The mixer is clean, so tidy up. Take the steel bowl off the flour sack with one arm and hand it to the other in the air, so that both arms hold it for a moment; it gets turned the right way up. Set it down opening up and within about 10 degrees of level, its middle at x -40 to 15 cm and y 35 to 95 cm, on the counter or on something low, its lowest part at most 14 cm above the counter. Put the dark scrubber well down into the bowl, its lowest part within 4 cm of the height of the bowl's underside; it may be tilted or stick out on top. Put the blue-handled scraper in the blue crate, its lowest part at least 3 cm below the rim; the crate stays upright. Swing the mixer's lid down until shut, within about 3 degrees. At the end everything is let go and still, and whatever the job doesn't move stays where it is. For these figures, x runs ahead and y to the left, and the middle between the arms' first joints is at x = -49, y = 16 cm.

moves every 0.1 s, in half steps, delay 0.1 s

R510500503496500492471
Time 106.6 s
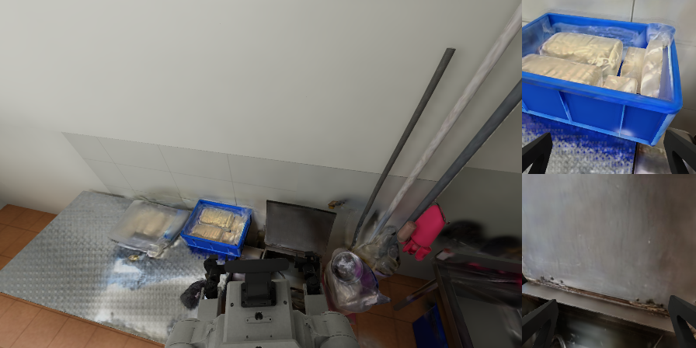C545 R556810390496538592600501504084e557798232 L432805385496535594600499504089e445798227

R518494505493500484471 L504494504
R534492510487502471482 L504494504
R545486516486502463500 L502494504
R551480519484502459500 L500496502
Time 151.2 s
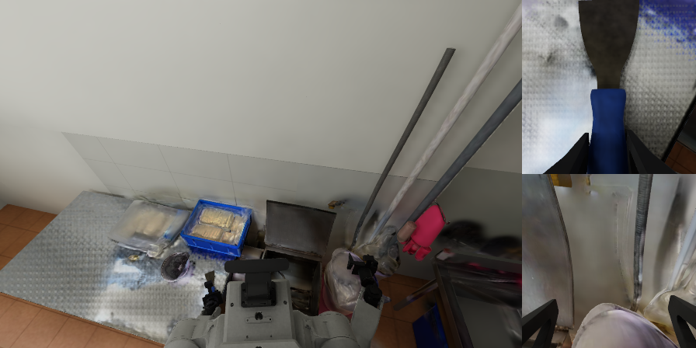C545 R621782377508527596600502491089e560800238 L421853349478580556594501535030e413786214

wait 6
L500474500
L500448500
L499402512500504500490
L499368524502506500490
L496360548504514500490e491514528
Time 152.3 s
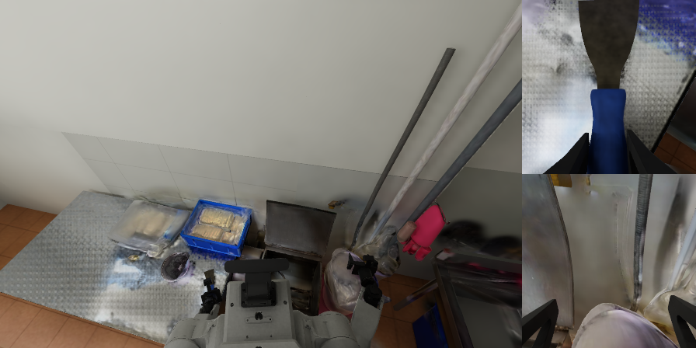C545 R621782377508527596600502491089e560800238 L421839350480581555594501533030e412786215

L495366568504520498490e473524555
L492388578506520498490
L492406578506518500490
L486432569504514502490
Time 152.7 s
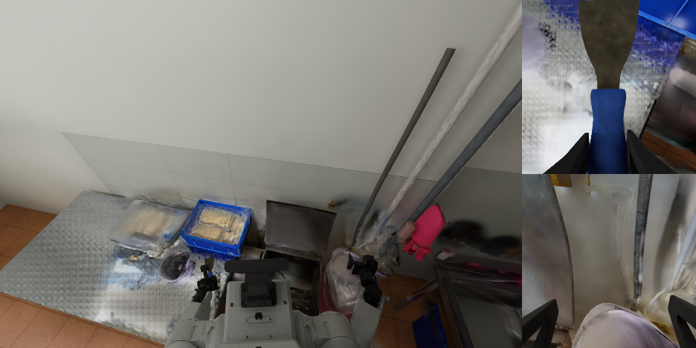C545 R621782377508527596600502491089e560800238 L420818363489581558598499520030e404789226

L491446566504514502490e400490583
L484454575504514504490e387478590
L482462581502516504490e393476599
L481470595504516504490
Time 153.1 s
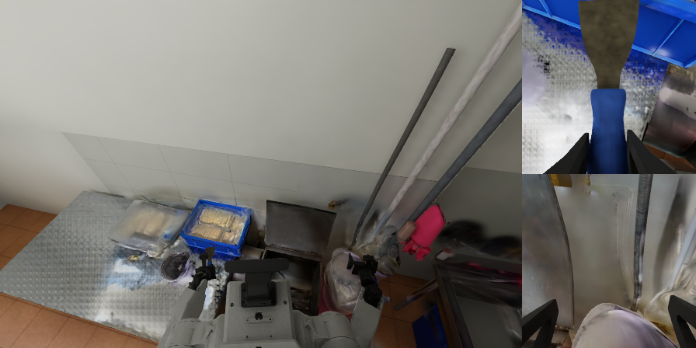C545 R621782377508527596600502491089e560800238 L419813374495581558599498512030e392788240

L477474599506514504490
L481482597504512502490e431472601
L485488593502512502490e427462600
L483486593502514502490e429454601
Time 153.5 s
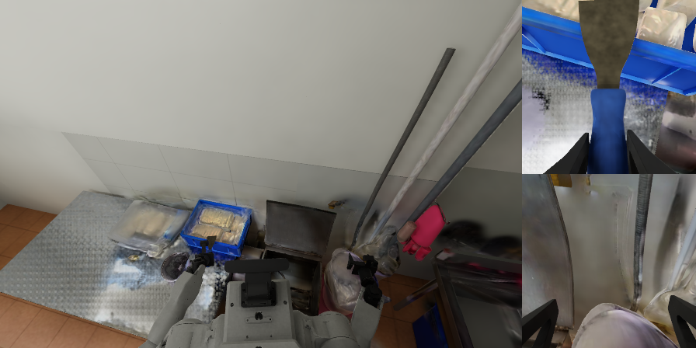C545 R621782377508527596600502491089e560800238 L417813390500581558600498503030e380785258

L473478601504512504490
L473478601504512504490
L479480597504512502490e455454594
L483484591504512502490e453446590
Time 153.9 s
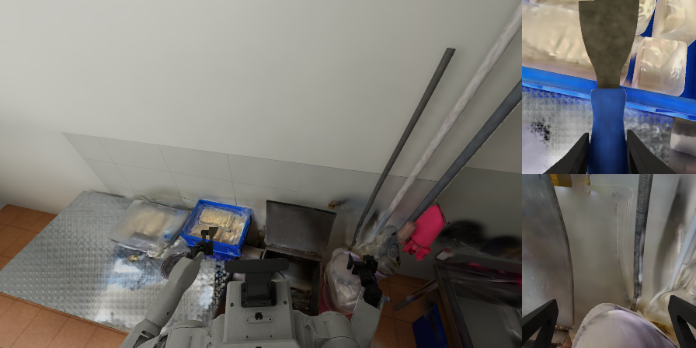C545 R621782377508527596600502491089e560800238 L413811407504581559600499495030e371779274

L477484593504512502490e457444590
L473478601504510502490e469450591
L471474607506510502490e477452595
L474474611504512502490e483452595
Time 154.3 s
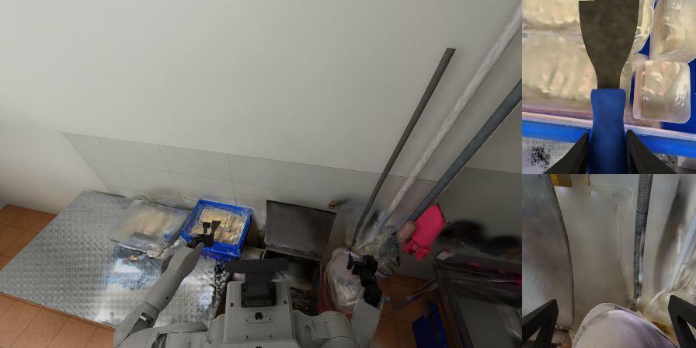C545 R621782377508527596600502491089e560800238 L412812420508581559599499488030e366772288

L476478611504514502490e489452598
L476484613504512502490e495454598
L474488617504512502490e501454598
L477514605504512502490e508464586
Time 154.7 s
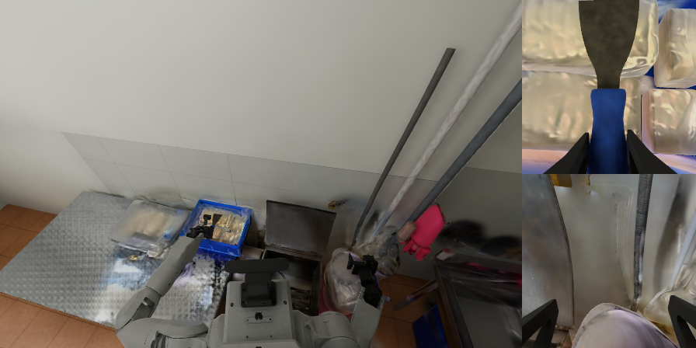C545 R621782377508527596600502491089e560800238 L410813434512581557598499481030e365767300

L477538591504510502490e514476575
L483554563504506502490e515488553
L494556534
L509536512
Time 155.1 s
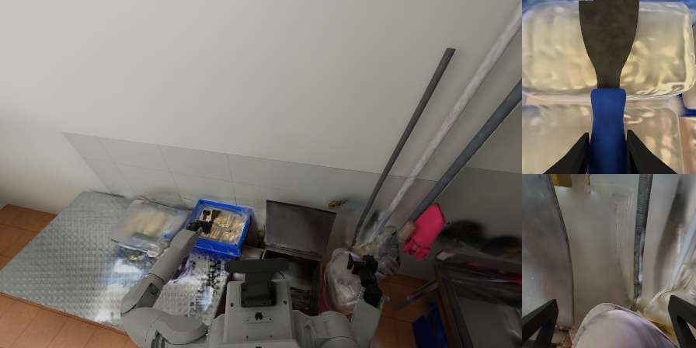C545 R621782377508527596600502491089e560800238 L404823445512580558597501478030e367764310

L510526503
L508512500
L506502500
L506496502e496492504
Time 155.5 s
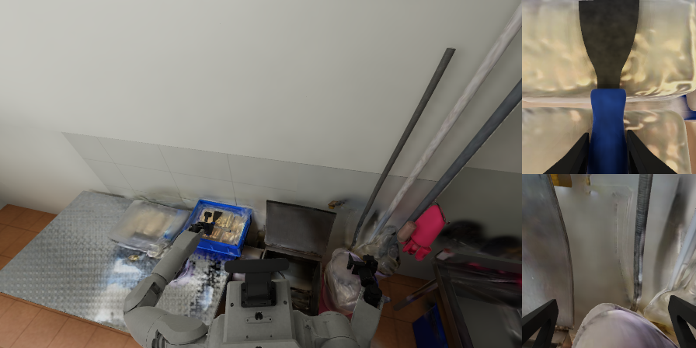C545 R621782377508527596600502491089e560800238 L406826445513580558597501477030e368765311

L504496502
L504496500
L502494502
L500494502
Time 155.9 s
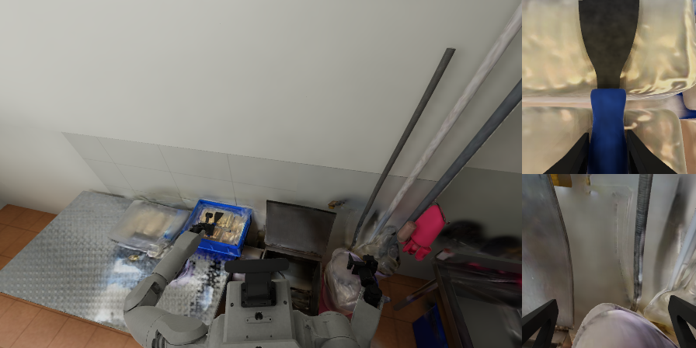C545 R621782377508527596600502491089e560800238 L407827445514580558597500476030e368765311

hold
hold
hold
hold
hold
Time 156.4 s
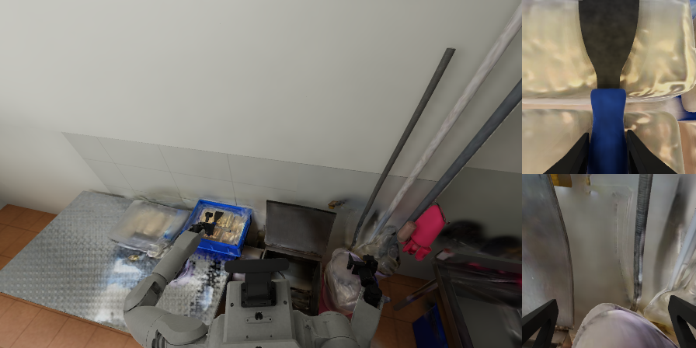C545 R621782377508527596600502491089e560800238 L407827445514580558597500476030e368764311

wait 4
L500506502
L500512502
L500514500
L500516500
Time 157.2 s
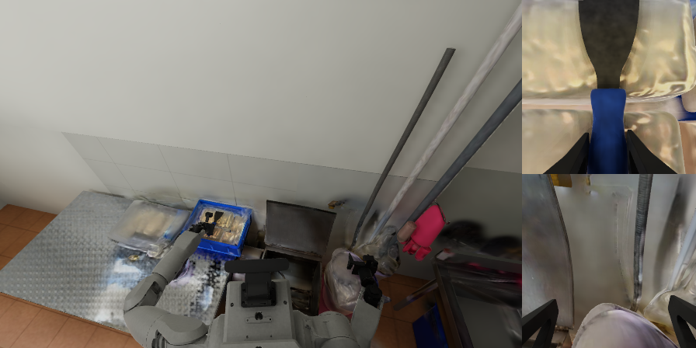C545 R621782377508527596600502491089e560800238 L407827445514580558597500477030e368764311

L500518500
L500520500e496492506
L504520498e496492506
L500500500
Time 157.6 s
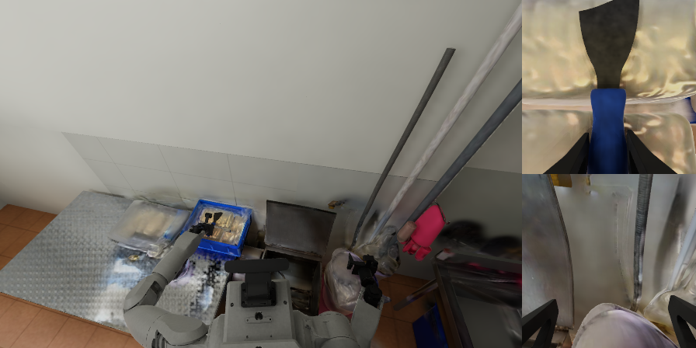C545 R621782377508527596600502491089e560800238 L407829446513579560597501477030e368764312

L500500500
L502506498
L504508496
L502506496500500500524
L502508496500500500524
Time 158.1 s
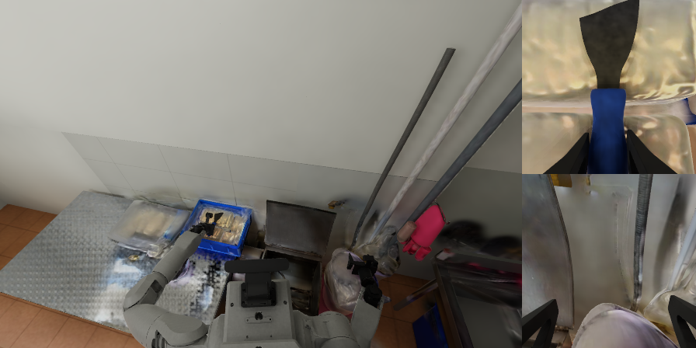C545 R621782377508527596600502491089e560800238 L407829446514579559597501477039e368763312

L502508496500500500522
L502506498498500500505
L502504498
hold
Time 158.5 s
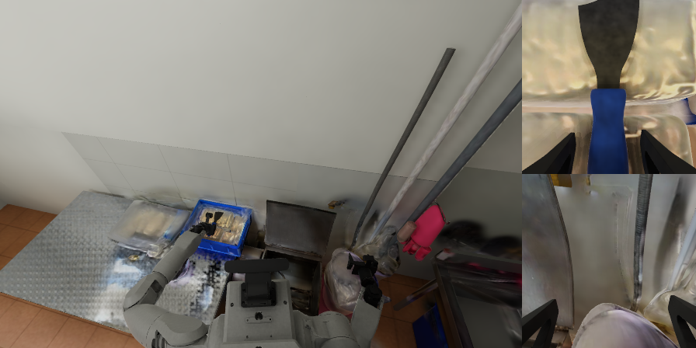C545 R621782377508527596600502491089e560800238 L407829446513579559597501477051e367763312

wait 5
L500476500
L500452500
L506408502502504500512
L506378504504506500512
L527378511504520502508
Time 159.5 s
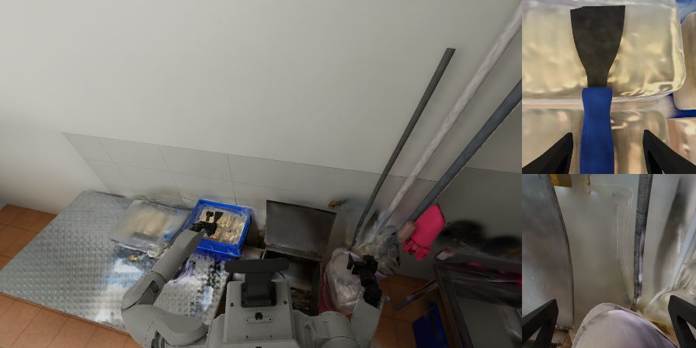C545 R621782377508527596600502491089e560800238 L409819444516581557597499474062e365759313

L551392519504534504500
L571414518504542506500e488438547
L577428516504542506500e491438552
L579426516504544506500e497440554
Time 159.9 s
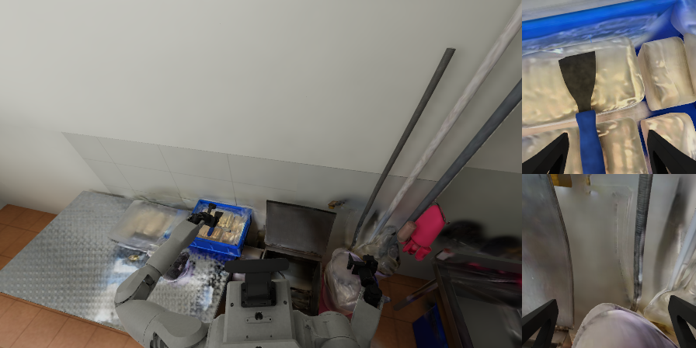C545 R621782377508527596600502491089e560800238 L420804446526581553588502453062e362750318

L581414522506546506500e505440560
L583406526506548506500e511438565
L585404528506548504500e515438567
L593406527506550504500e522440571
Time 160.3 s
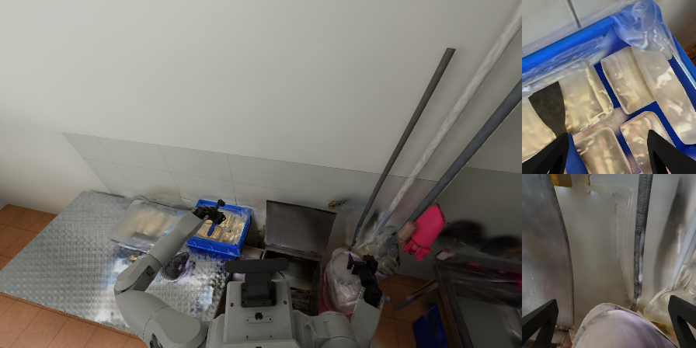C545 R621782377508527596600502491089e560800238 L432792447537582544572505430062e363741327

L593416523506550506500e528442572
L593416521506550506500e534442572
L593412523506550506500e540442572
L591412525506548504500
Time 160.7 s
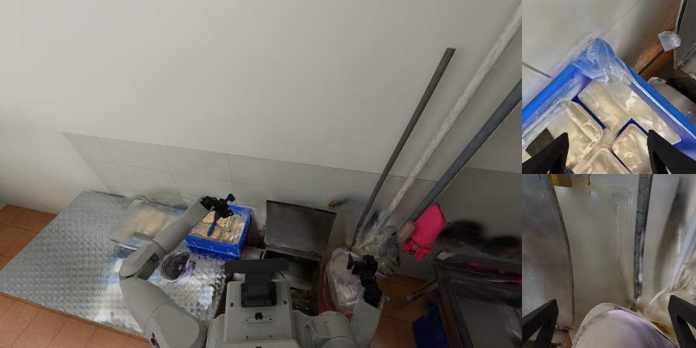C545 R621782377508527596600502491089e560800238 L450779449548583529541508409062e370731340

L587414524506544504500
L585422518504544504500
L583430516502544506500
L585430516504544506500
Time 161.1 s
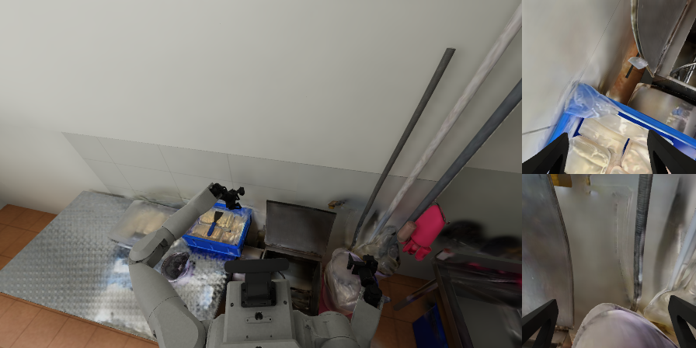C545 R621782377508527596600502491089e560800238 L465767452552584514512509401062e380722353

L587426516504544504500
L593432513504542504500
L598440511504540504500
L602470501502528504500e580492544
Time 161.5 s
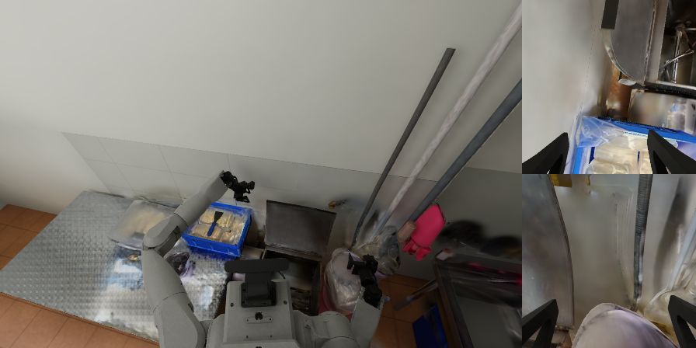C545 R621782377508527596600502491089e560800238 L479756454552585502486510401062e392716362

L600494493502518502500e570510534
L577512488500508500500
L551524485
L522518491
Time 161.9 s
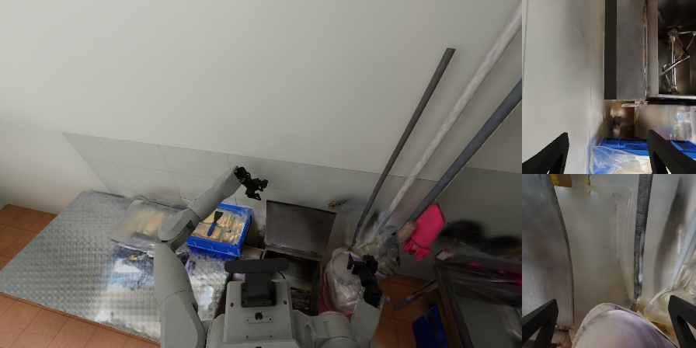C545 R621782377508527596600502491089e560800238 L496756452551586497477511403062e402716367

L504506498
hold
L498498502
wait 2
L504512502500500500483
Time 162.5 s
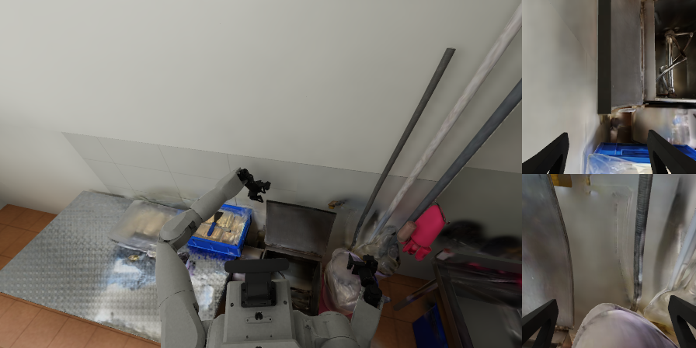C545 R621782377508527596600502491089e560800238 L496756452551586498478511403059e403717367

L512524501500500500483
L526544499500500500490
L534564496
L544576492
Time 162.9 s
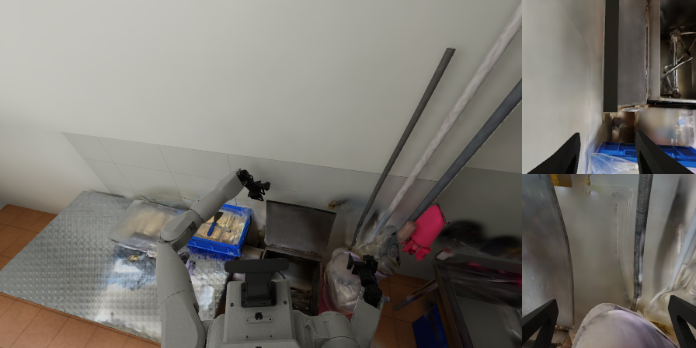C545 R621782377508527596600502491089e560800238 L497762454551586500480512403044e405719368

L549574488
L539560484500502500496
L531548478504502500500
L512524463508502498500
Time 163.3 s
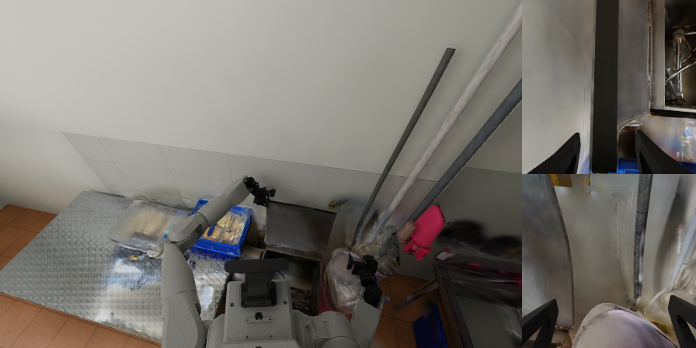C545 R621782377508527596600502491089e560800238 L505774452551586500479513403041e407725367

L501504444510502497500e447526471
L481494437510500497500e428524462
L476498423506502496500
L474502413512504497500
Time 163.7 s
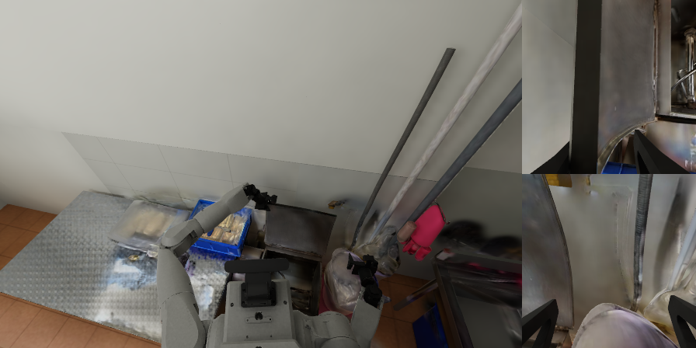C545 R621782377508527596600502491089e560800238 L505772443554584511481525405041e398729362

L473504403514504499500
L471510390514504497500
L470514388514502497500
L468524380516502497500
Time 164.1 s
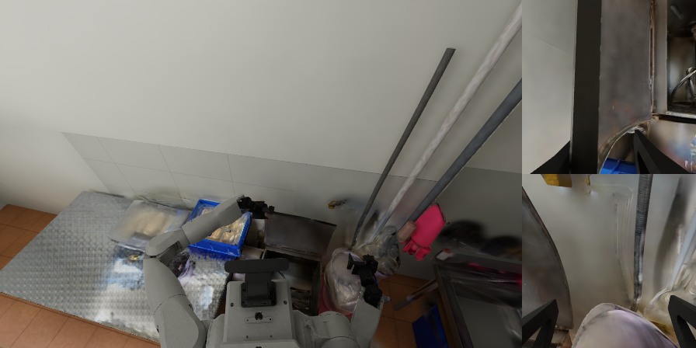C545 R621782377508527596600502491089e560800238 L502771426556579523481539410041e383733351

L468532374516502497500e422544412
L467544370518502495500e425550402
L467554368522502495500e425548394
L467568360522504495500
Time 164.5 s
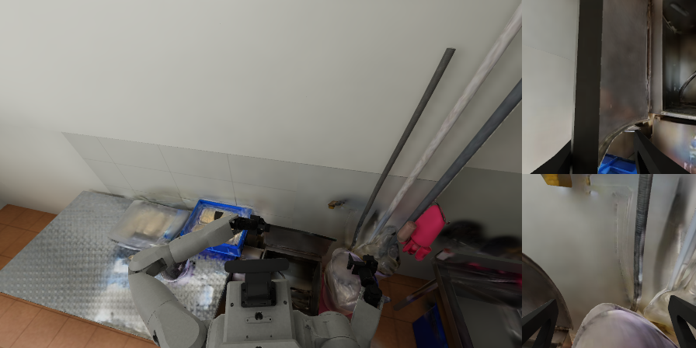C545 R621782377508527596600502491089e560800238 L497774407560570539484558420041e369739336

L469576364520502497500
L472584372520504495500
L474590375518504495500
L474594383518508493500
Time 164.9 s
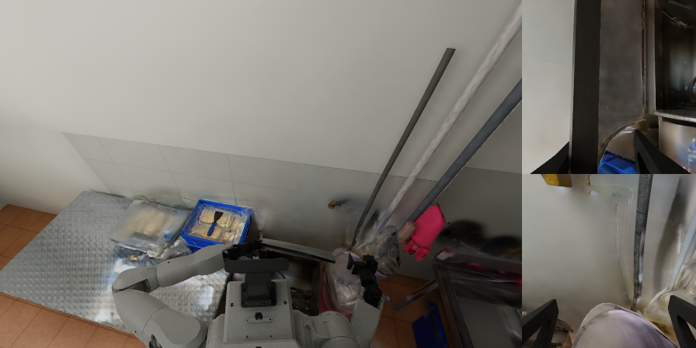C545 R621782377508527596600502491089e560800238 L492787382564555553486576437041e357744314

L478596387516512493500
L477596397518514495500
L479594405520516495500e482522417
L480598413520516497500e490526423
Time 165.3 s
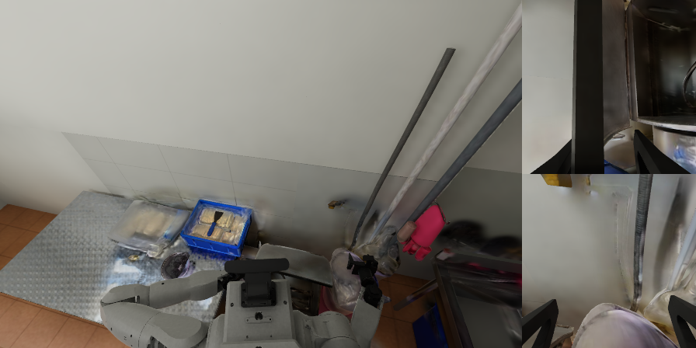C545 R621782377508527596600502491089e560800238 L489802365571547553483584448041e353747301

L480604415524518497500e496530428
L480622411524520499500e501534436
L478628415524518501500e507538442
L480636423520516505500
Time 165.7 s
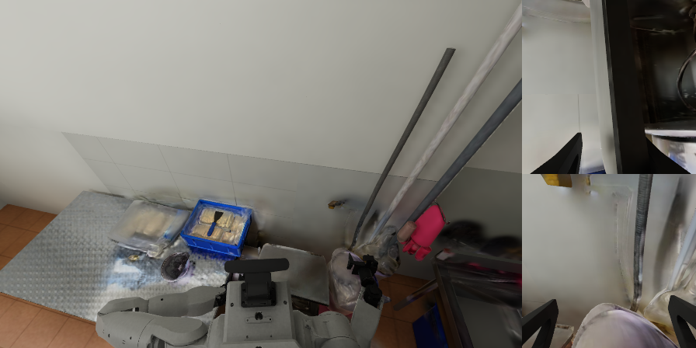C545 R621782377508527596600502491089e560800238 L485819354577536553479592467041e353752291

L485630433518516505500
L495610450512514503514
L500586470512510501514e527548471
L503560482510508497509e526544469
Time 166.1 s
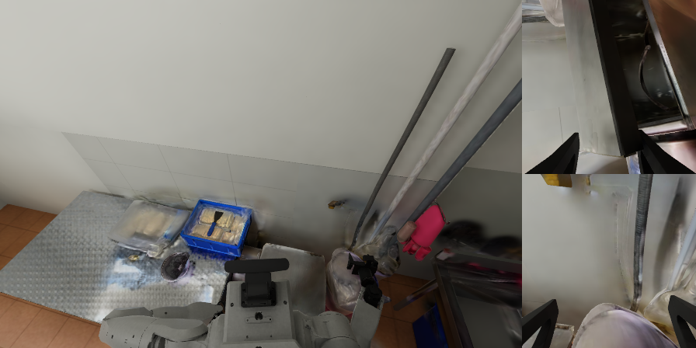C545 R621782377508527596600502491089e560800238 L480844342580536548472593478054e355759285

L501558484508506496500e523540473
L501558476504504498500
L499550478502504500500
L503530488
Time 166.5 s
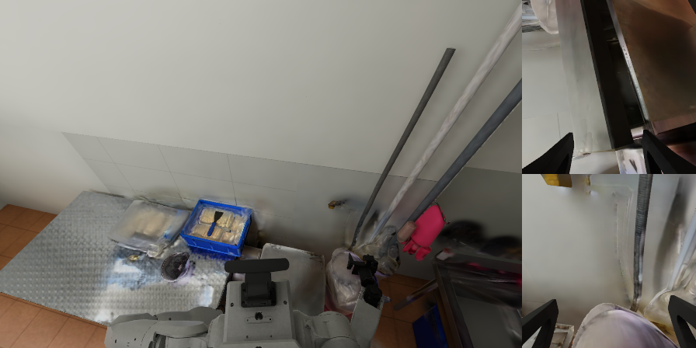C545 R621782377508527596600502491089e560800238 L479854340582532548472595484054e359764282

L504522492500504500500
L504512496
L504504498e504508490
L504500500e504506490
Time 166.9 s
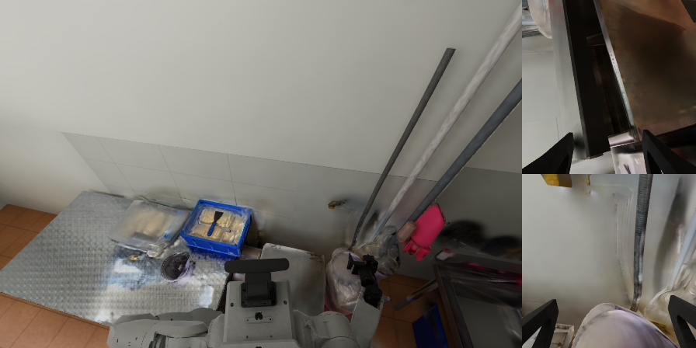C545 R621782377508527596600502491089e560800238 L479855340582531547472595485054e360766282

L504502496
L506504492
L506502494
L504500498
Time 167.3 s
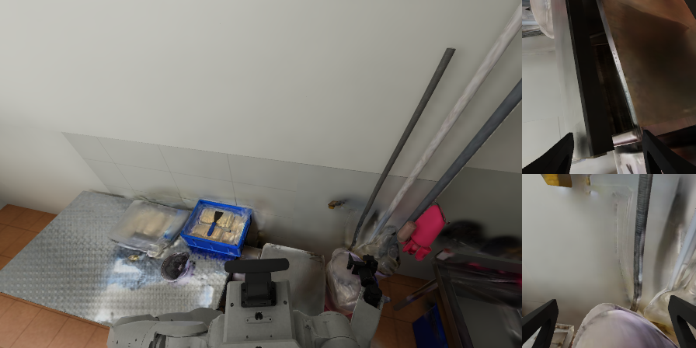C545 R621782377508527596600502491089e560800238 L479855340583531547473595485054e360766281

hold
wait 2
L472496501
L442492503
L426492506
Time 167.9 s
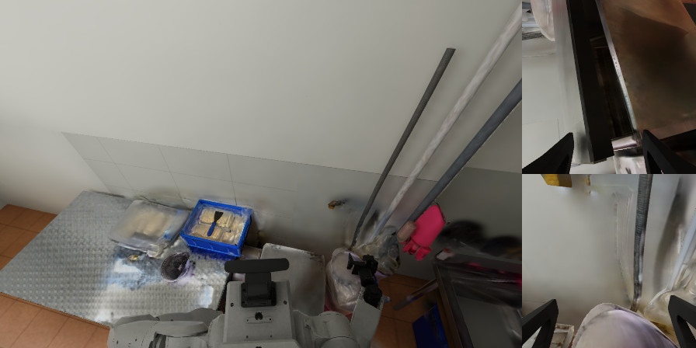C545 R621782377508527596600502491089e560800238 L478854339584530546474595485054e358764280

L417464516
L429430522
L443400525
L450394532
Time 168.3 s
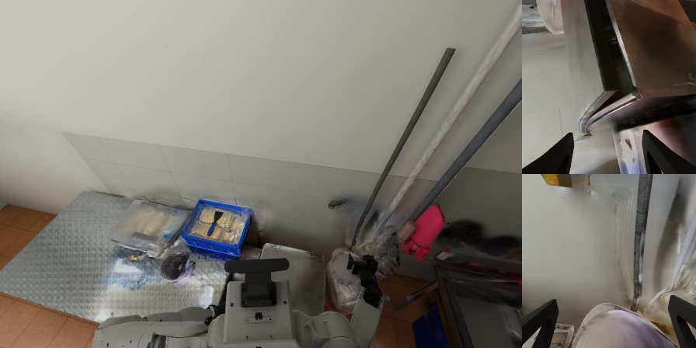C545 R621782377508527596600502491089e560800238 L464842341583531546473595484054e351752278

L467436520
L482476509
L492500504
hold
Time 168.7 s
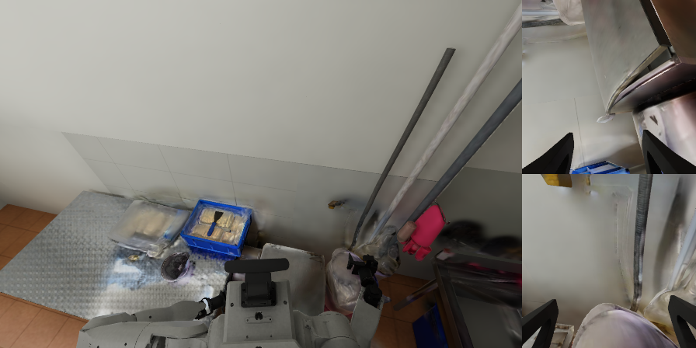C545 R621782377508527596600502491089e560800238 L460835344583531547473595486054e347745277

hold
hold
hold
hold
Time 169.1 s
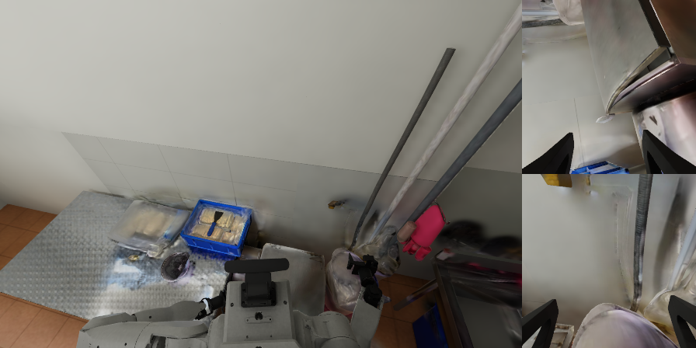C545 R621782377508527596600502491089e560800238 L460835344583531547473595485054e347745277

hold
hold
hold
hold
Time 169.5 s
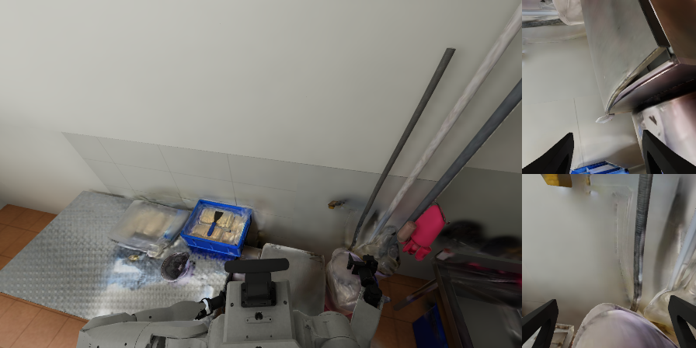C545 R621782377508527596600502491089e560800238 L460835344583531547473595485054e347745277

hold
hold
hold
hold
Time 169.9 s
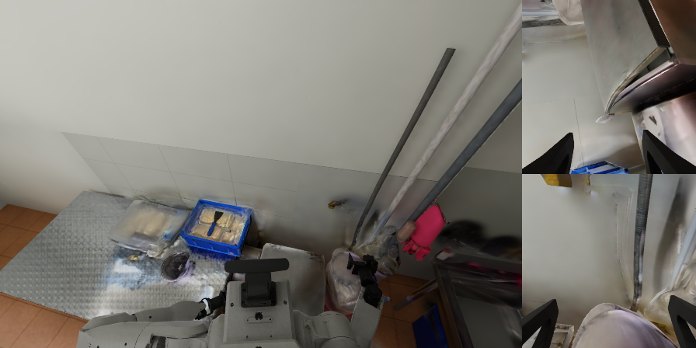C545 R621782377508527596600502491089e560800238 L460835344583531547473595485054e347745277

done
